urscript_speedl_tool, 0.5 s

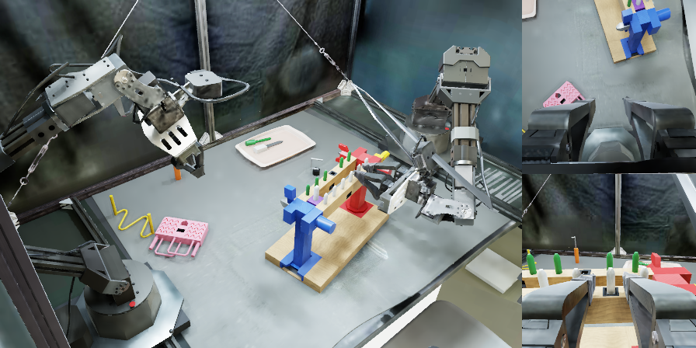R 219 568 767, -74 -1 67, 67 1 74, 24. L -117 452 621, 38 89 25, 54 1 -84, 29. Camera 755, 0 60 80, 100 0 0

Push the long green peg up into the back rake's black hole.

speedl(in_tool([0.067, 0.009, 0.011, -0.13, -0.29, -0.12]), a=5) # right
rq_move(157) # right
speedl(in_tool([0.000, 0.000, 0.000, 0.00, 0.00, 0.00]), a=5) # left
rq_move(138) # left
